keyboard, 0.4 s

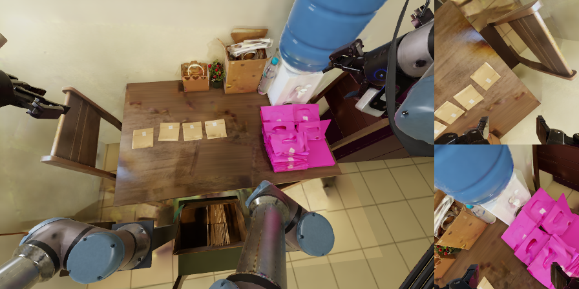R 331 326 330, -2 87 48, 68 37 -63, 88. L -397 343 264, -3 89 46, -82 -29 50, 62. Camera 769, 3 91 41, 100 -3 0

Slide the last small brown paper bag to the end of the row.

esc
